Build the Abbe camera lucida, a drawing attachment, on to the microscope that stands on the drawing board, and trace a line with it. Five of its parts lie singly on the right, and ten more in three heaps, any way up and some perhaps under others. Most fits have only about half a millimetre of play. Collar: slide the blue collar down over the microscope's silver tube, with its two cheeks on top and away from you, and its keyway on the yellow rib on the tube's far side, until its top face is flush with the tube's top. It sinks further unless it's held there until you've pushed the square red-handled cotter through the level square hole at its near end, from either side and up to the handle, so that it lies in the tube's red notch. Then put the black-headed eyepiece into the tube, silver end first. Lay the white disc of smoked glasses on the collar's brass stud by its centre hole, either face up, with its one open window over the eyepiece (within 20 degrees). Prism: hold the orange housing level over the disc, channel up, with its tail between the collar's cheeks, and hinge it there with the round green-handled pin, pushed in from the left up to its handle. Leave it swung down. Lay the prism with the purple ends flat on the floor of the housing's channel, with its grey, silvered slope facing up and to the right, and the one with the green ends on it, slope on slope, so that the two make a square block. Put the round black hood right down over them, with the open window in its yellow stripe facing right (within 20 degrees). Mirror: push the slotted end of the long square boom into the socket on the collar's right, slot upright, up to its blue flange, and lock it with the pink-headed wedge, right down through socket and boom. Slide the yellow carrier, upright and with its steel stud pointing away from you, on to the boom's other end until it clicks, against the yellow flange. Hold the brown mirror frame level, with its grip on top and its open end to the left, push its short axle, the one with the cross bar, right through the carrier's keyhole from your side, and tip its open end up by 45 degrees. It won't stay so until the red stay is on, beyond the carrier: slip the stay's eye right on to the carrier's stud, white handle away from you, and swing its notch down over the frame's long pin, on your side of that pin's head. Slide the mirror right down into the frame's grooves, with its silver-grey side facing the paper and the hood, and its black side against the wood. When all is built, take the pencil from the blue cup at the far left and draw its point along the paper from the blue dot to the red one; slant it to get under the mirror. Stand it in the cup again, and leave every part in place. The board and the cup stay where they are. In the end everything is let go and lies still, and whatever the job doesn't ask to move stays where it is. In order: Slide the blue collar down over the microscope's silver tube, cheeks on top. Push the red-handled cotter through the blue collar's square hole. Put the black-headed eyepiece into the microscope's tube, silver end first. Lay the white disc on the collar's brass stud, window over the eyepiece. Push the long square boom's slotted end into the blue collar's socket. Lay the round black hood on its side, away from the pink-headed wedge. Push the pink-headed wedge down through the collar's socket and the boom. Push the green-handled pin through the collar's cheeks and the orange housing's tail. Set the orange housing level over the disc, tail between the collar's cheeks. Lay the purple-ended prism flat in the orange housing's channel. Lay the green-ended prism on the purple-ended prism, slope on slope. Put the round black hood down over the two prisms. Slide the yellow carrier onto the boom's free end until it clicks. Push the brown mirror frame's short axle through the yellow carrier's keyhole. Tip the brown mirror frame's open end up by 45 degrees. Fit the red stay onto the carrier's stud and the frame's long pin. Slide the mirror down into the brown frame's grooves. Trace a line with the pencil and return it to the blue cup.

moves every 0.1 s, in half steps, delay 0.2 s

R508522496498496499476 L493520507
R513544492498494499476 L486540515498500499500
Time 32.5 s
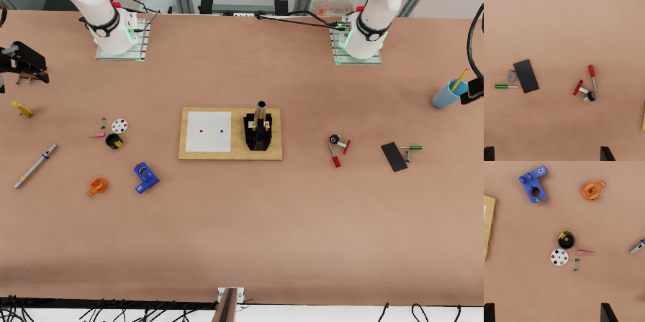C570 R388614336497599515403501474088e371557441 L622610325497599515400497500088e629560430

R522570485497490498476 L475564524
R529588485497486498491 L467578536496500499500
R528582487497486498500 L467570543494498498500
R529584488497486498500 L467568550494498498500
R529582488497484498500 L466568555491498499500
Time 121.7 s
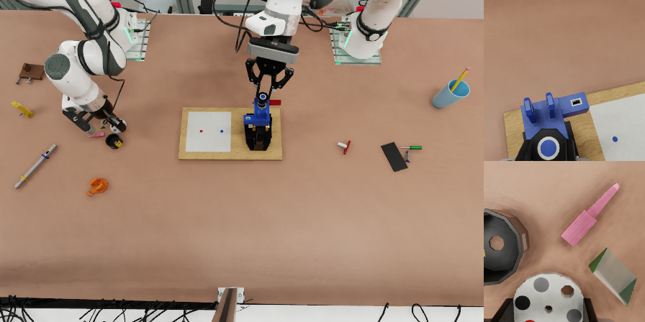C570 R380727369500600501421499562061e377564427 L518663363485586451403498525033e565615508

hold
hold
hold
hold
hold
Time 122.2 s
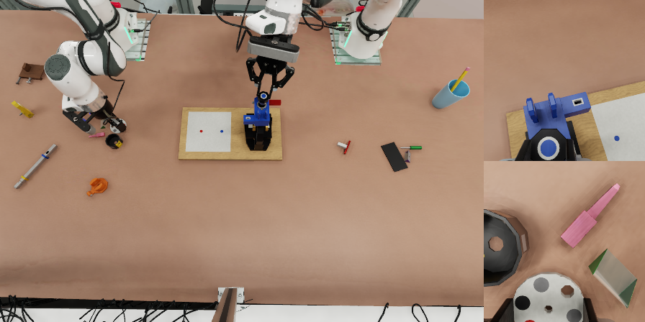C570 R380727369500600501421499562061e377564426 L518663363486586451403499526033e565615508

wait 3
R502492501
R502484501 L501504498498498499490
R502466501 L502506497
R502448501 L501506496
R509420501499494502490 L501508496497500498490
R515398503497488501490 L501508496
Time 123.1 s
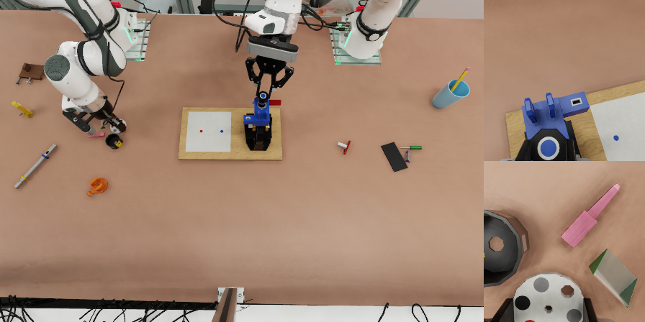C570 R380727368500600501421499562061e376563428 L518663363486586451404499526033e565615508

R529384507497480501490 L501506496
R538382511497474501490 L502504494
R533402515497478501490 L500502493493498500490
R538408515497474501490 L500502493493498500490
R541414518497468501490 L500500493494498501490
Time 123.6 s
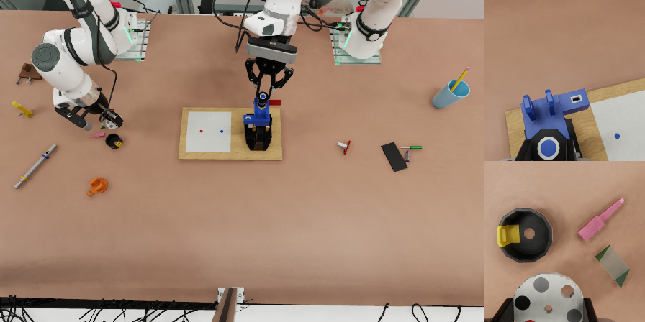C570 R383712367500600502415499552061e372558440 L518664363486586451404499526033e565615508

R538424515496468502490 L501500496
R544420512496464502490
R547414509496460502490
R543422507496462502490
R544418505496462502490
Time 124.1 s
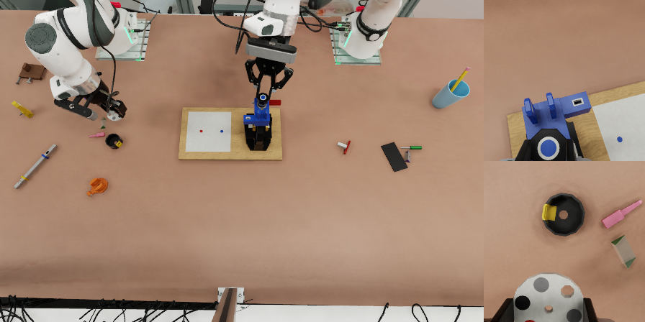C570 R391699368501600502407500536061e367555452 L518664362487585449404501526033e565616509

R547418505495460504490
R542426506495464504490
R547422505495462504490
R549422506497460505490
R543428504497464505490
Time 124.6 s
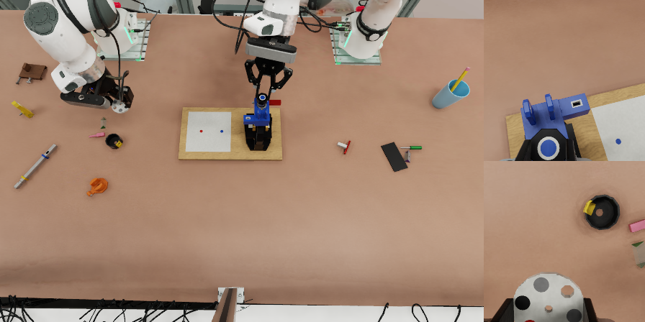C570 R401686369502600502401501513061e365554460 L517664362486585449403500526033e565617509

R548426503495464504490
R551426502495462504490
R547434502495464504490
R553434504495464504490
R555434503496462502490
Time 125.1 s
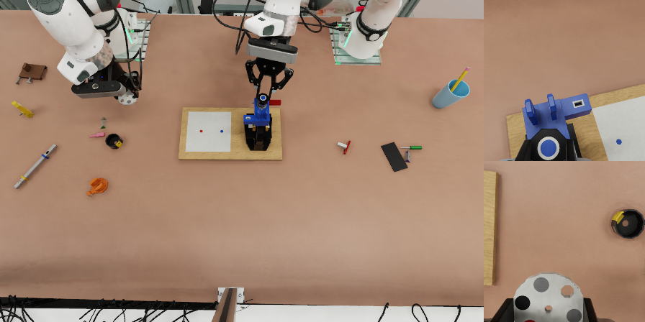C570 R412674369501600502401501489061e364554463 L518664362486585449403500525033e565617509

R551440502498466503490
R551446502498468503490
R547454502496472502490
R543462500496476502490
R536470500498480503490
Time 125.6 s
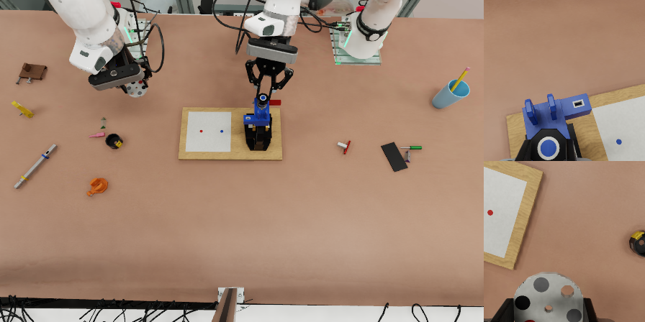C570 R423664370500600502406501467061e364554464 L518664362486585449403500525033e565617509

R526480498499486502490
R521484497499490502490
R519490496501492503490
R521490497501492503490
R524490497501492503490
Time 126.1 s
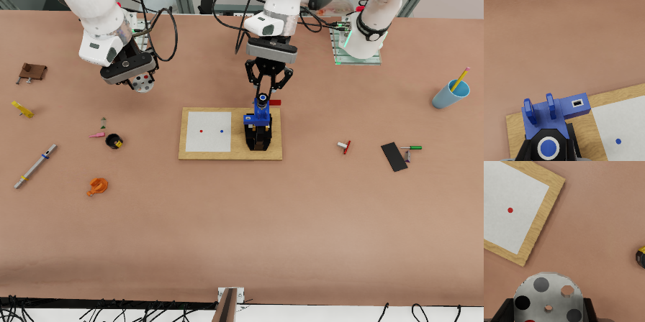C570 R428660370500600501410501456061e364554464 L517664362486585449403500526033e565617509

R524490497499492502490
R524490497499492502490
R518492498
R513494499
R508494498
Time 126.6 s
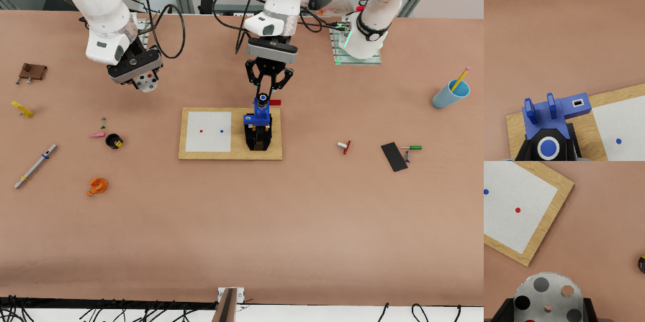C570 R432659370500600501413500451061e366553463 L518664362486585449403500525033e565617509

R504496498
R502496497
R501498496
hold
R498500496
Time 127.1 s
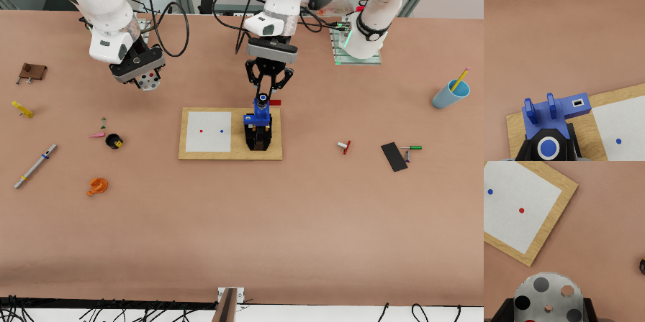C570 R433658370500600501414500449061e366554462 L518664362486585449403500525033e565617509

hold
hold
hold
hold
hold
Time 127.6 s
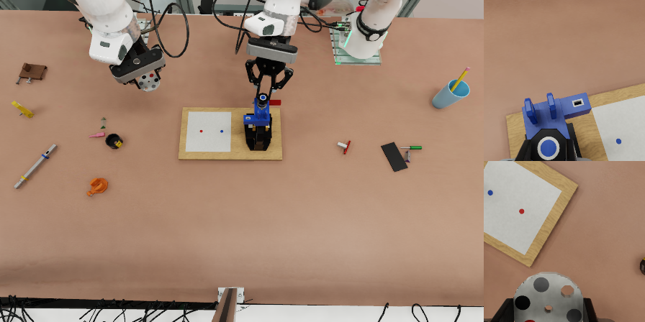C570 R433658370500600501413500450061e366554462 L518664362486585449403500525033e565617509

L502500501
L501502503
hold
L501504503
L502504501
L500506500
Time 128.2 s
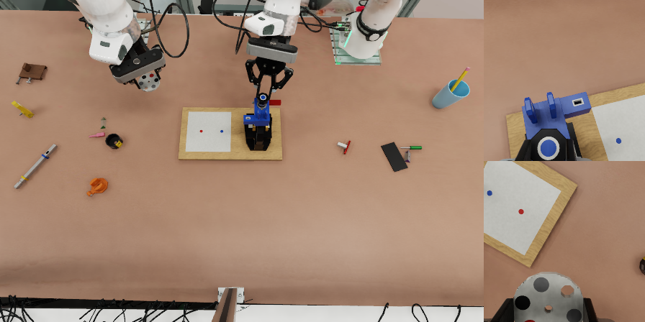C570 R433658370500600501413500450061e366554462 L518665363486585449403500526033e565617509

L500508500
L500510500
L500510500
L500512500
L498512499
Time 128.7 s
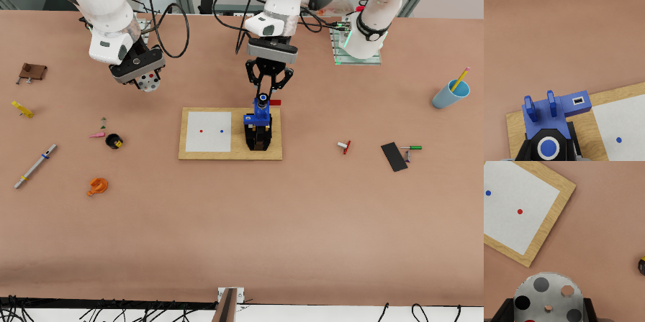C570 R433658370499600501413500450061e366554462 L518665363486585449403500525033e565617509

L498510499
L500508500
L500506500
L500504500
hold
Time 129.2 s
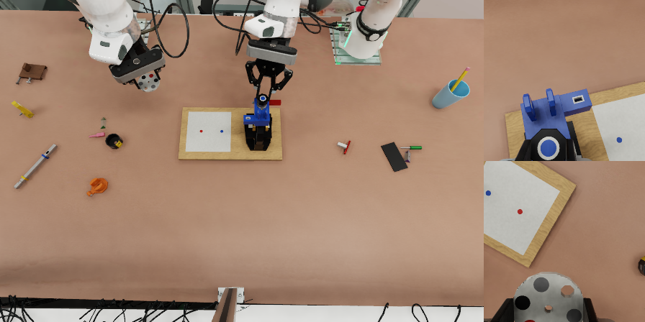C570 R433658370499600501413500450061e366554462 L518667363486585449403499525033e565617509

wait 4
L501504498
L499508497
L499512497502502497490
L498514496503502495490
L498516496505500496490
L498520496505500496490
L498522496505500496490
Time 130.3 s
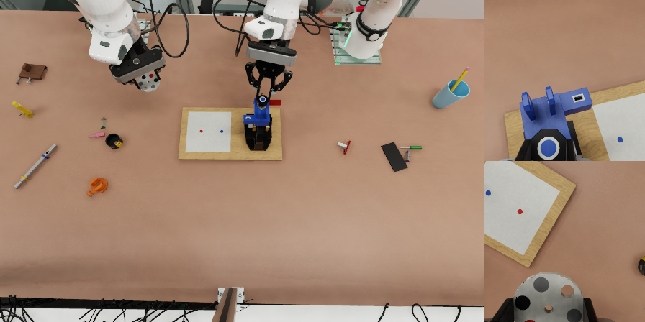C570 R433658370499600501413500450061e366554462 L518668363486585449403500526033e565617509

L498522496
L498518496
L498514496
L498514496
L498514496
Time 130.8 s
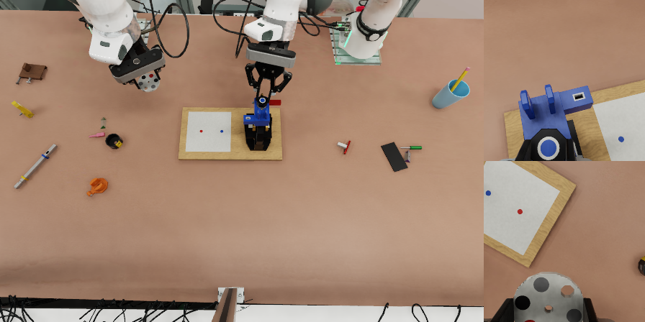C570 R433658370499600501413500450061e366554462 L518669363486585449403500526033e565617509

L498512496
L498512496
L499510497
L499506497
hold
hold
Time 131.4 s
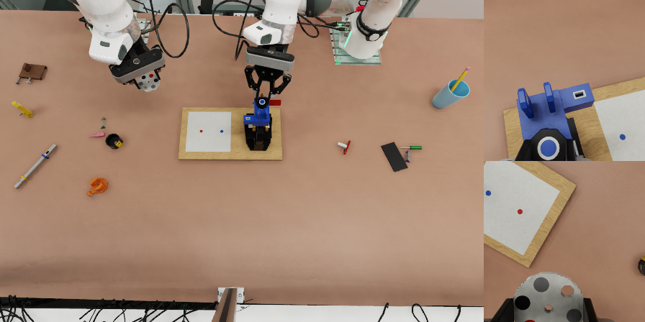C570 R433658370499600501413500450061e366554462 L517671363487586451403500526033e564618508

hold
L498500499500500500514
L498500499500500500513
L498500499500500500513
L498498499498500499506
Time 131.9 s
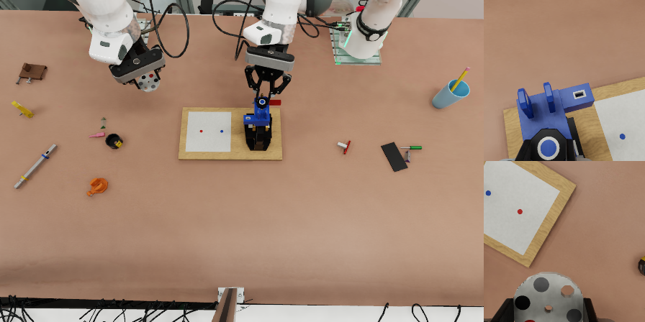C570 R433658370499600501413500450061e366554462 L518671363487586451403500526036e564618508

L497488498
L497484498
L498486499
L501486498
L501488498
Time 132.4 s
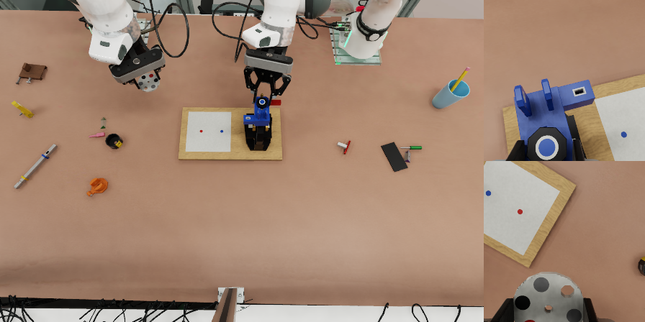C570 R433658370499600501413500450061e366554462 L517672363488587452403501526045e564618507

L503490499
L502496501
L503490507
L504484512
L510468521
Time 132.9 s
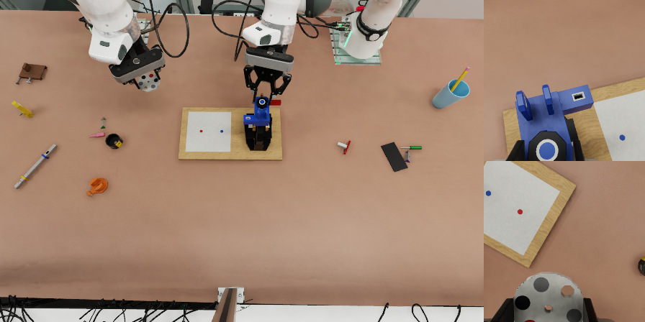C570 R433658370499600501413500450061e366554462 L517671362487586451403500526045e564618508

L515458532
L536452540506498499505
L559452546510498499505
L585466539512496500505
L601482533514498500500
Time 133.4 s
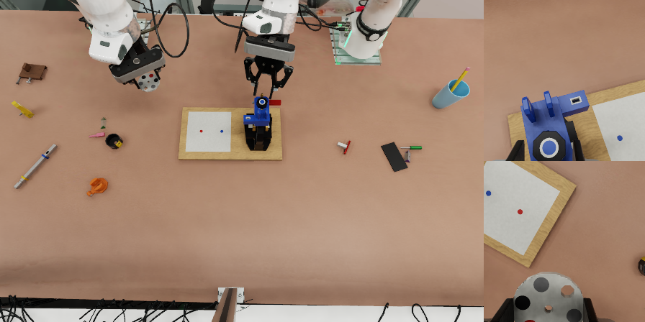C570 R433658370499600501413500450061e366554462 L518663364488585449404502527047e566617510

L599498527516500498500e536448519
L601510521517500499500e532442509
L601518518519502500500
L602522517522504500500
L603528515523504501500
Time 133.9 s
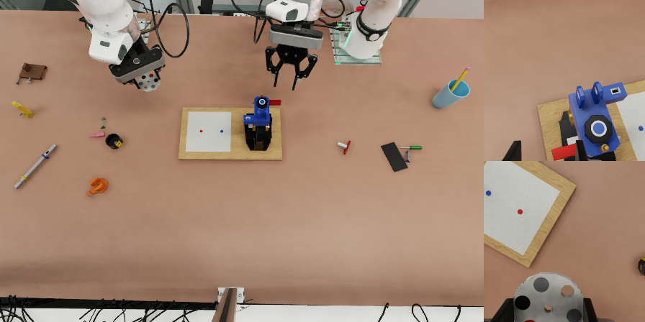C570 R433658370499600501413500450061e366554462 L534656365491587451403503524050e569614513

L601530514525504502500
L599532510525504502500
L599536506523504501500
L598536500522504503500
L598538497522504503500e511418454
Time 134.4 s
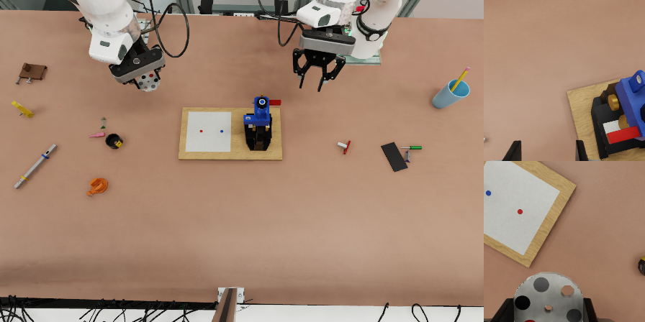C570 R433658370499600501413500450061e366554462 L553657365493590457403504524050e570608512

L599540496522502503500e510416449
L596542496524502504500
L593542494522504503500
L592544491522504503500
L593544489522504503500
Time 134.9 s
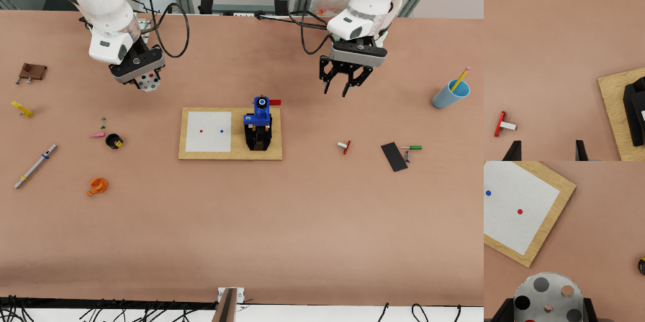C570 R433658370499600501413500450061e366554462 L571660362494593463403504524050e570601506

L593544489521504504500
L591546488519504503500
L589548489519504503500
L587548488519504503500e527412412
L587550488519504503500e532410408
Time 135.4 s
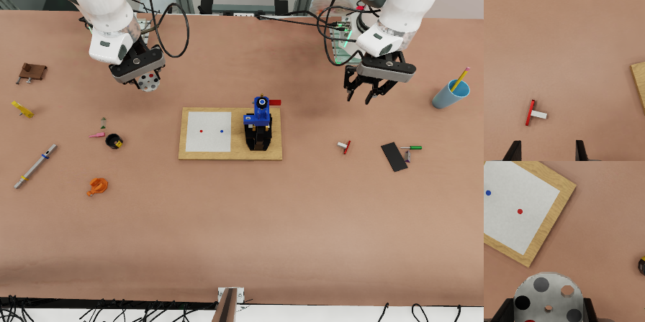C570 R433658370499600501413500450061e366554462 L590664359496596471403504524050e567594495

L583552487518504505500
L579556485519504508500
L578558484517506507500
L576560483518506505500
L574558479518506505500
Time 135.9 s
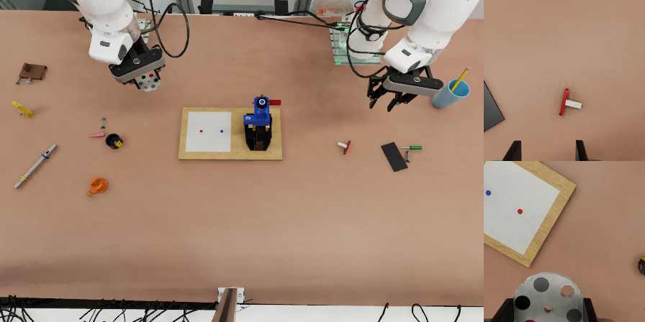C570 R433658370499600501413500450061e366554462 L608670356498597478403504524050e568585481

L569556476518506505500
L566556472517506507500
L565556471514506507500e578430386
L562558471514506507500e585432389
L556558472513506509500
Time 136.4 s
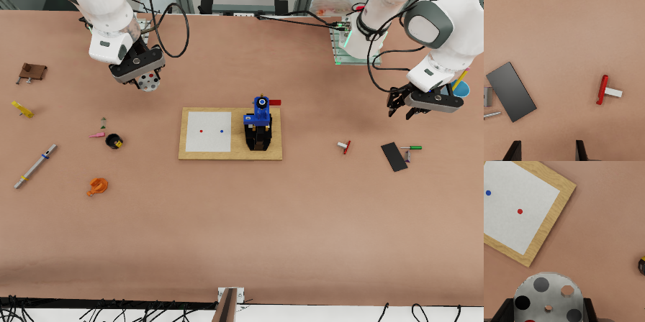C570 R433658370499600501413500450061e366554462 L627678353502599486403505523050e571578463

L550560471514508512500
L546558470511508512500
L539552470509508511500
L528544473507506512500
L515536474505506511500
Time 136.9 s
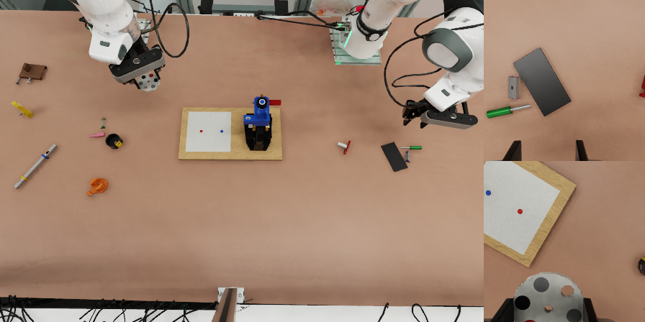C570 R433658370499600501413500450061e366554462 L643687350503600494403505523050e580573445

L501526477503508509500
L494522477502508508500
L490518479502508508500
L489518481501508510500
L490516482501508510500
